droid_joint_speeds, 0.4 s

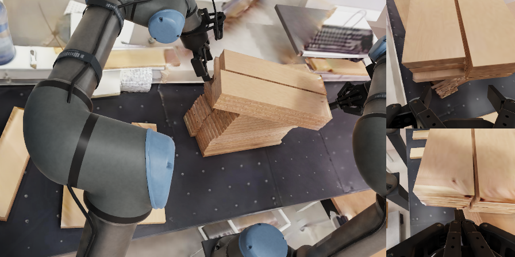R joints -136 -103 -75 -115 122 -131, 346 -650 345, 14 61 -78, 97 -23 0, 1. L joints -114 -117 -63 -88 51 87, 508 -254 335, -24 -58 -78, -92 39 0, 86. Camera -100 216 1007, 47 -41 -78, -27 -91 32

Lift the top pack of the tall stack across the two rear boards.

[0.01, 0.00, -0.29, 0.30, 0.00, 0.01, 0.98, -0.03, -0.03, -0.24, 0.29, 0.00, -0.03, 0.02]
